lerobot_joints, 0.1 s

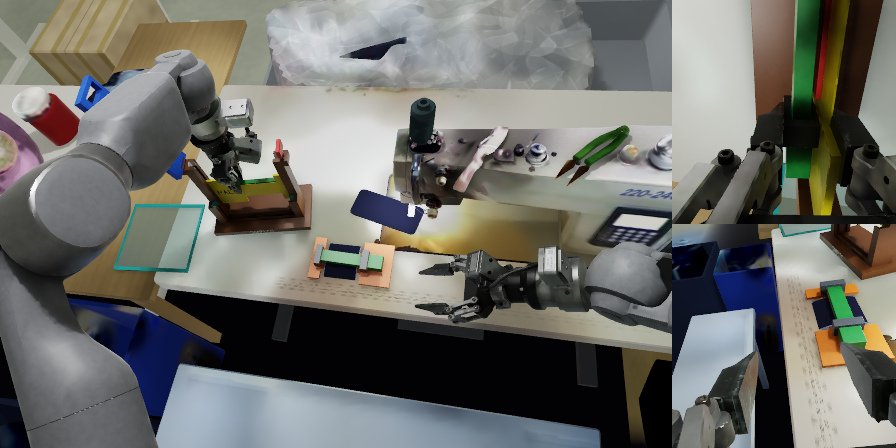R joints -131 -37 65 110 74 16 -23, 398 -8 123, 10 88 -47, 99 -11 0, 58. L joints 129 69 -47 -49 -63 2 64, 626 372 96, 0 5 -100, -100 -9 0, 25. Camera 154 -2 870, 44 18 -88, 8 -98 -16
{"right_j1.pos": -130.6, "right_j2.pos": -37.2, "right_j3.pos": 65.2, "right_j4.pos": 109.5, "right_j5.pos": 73.8, "right_j6.pos": 16.1, "right_j7.pos": -22.9, "right_grip.pos": 66, "left_j1.pos": 128.6, "left_j2.pos": 69.4, "left_j3.pos": -47.4, "left_j4.pos": -49.2, "left_j5.pos": -63.1, "left_j6.pos": 1.7, "left_j7.pos": 64.1, "left_grip.pos": 28}

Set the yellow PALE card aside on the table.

{"right_j1.pos": -130.6, "right_j2.pos": -37.2, "right_j3.pos": 65.2, "right_j4.pos": 109.5, "right_j5.pos": 73.8, "right_j6.pos": 16.1, "right_j7.pos": -22.9, "right_grip.pos": 66, "left_j1.pos": 127.3, "left_j2.pos": 69.4, "left_j3.pos": -47.3, "left_j4.pos": -49.5, "left_j5.pos": -63.0, "left_j6.pos": 1.8, "left_j7.pos": 64.7, "left_grip.pos": 0}
